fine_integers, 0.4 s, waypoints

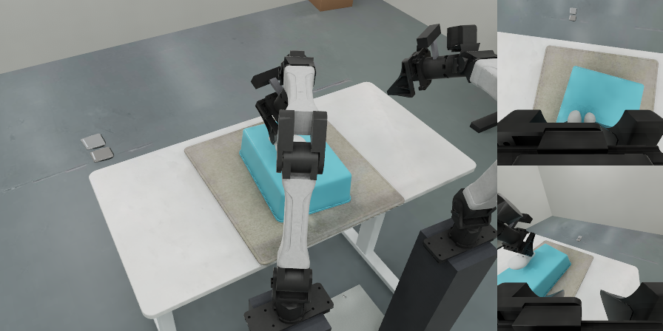R 364 -256 253, 78 46 -43, 50 -87 -1, 74. L 397 80 156, 41 14 -90, 24 -97 -4, 49. Camera -437 547 960, 66 -29 -69, -40 -91 0
36366,-25577,25252,-23549,-6220,-14865,7400,39699,7971,15633,-29538,-3386,-6691,4896

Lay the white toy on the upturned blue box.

36375,-25576,25265,-23539,-6232,-14890,7400,41110,5027,14037,-30204,-1742,-7055,3816
